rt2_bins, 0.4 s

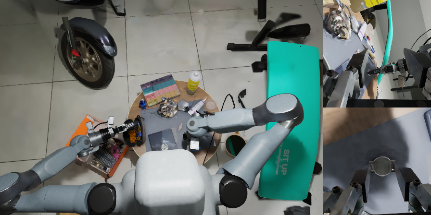R 258 -159 27, -1 1 -100, 19 98 0, 34. L 349 125 175, 35 -93 -16, -25 -25 93, 48. Camera 27 14 1258, 34 -2 -94, -8 -100 0

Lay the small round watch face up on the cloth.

0 132 135 144 142 137 116 185 127 124 127 125 129 127 138
